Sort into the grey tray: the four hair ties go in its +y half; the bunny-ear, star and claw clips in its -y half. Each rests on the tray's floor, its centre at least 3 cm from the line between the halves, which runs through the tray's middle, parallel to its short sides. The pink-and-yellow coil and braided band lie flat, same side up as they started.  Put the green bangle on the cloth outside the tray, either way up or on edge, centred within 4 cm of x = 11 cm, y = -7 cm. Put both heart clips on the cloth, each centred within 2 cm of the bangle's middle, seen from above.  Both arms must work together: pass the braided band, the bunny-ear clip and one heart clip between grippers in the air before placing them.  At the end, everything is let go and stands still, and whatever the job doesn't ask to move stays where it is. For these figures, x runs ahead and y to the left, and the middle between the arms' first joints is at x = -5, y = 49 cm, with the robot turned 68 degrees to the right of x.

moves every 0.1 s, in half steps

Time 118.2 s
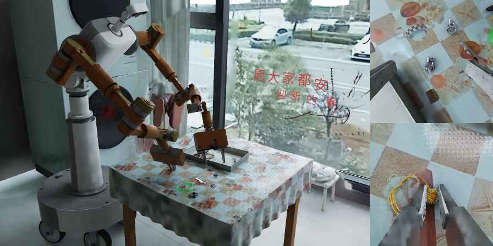C520 R487722681520585549593500462010e452623573 L538709666517585450405500468084e509650785

R500500500
hold
hold
hold
R500490500
R501482502
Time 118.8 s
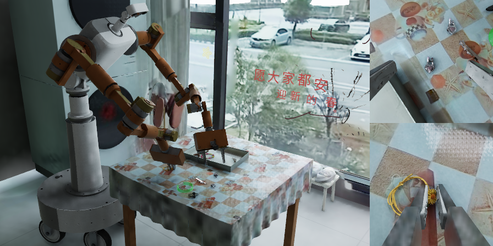C520 R487722682520585549593500463009e452622572 L538709666517585450405500468084e509650785

R501478502
R501478497
R502476499
R500476500
R500476500
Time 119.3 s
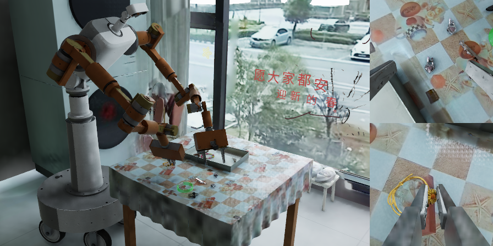C520 R487716682520585549593500463009e453620571 L538709666517585450405500468084e509650785

R502476499
R502476499
R500476500
R500478500
R500478500
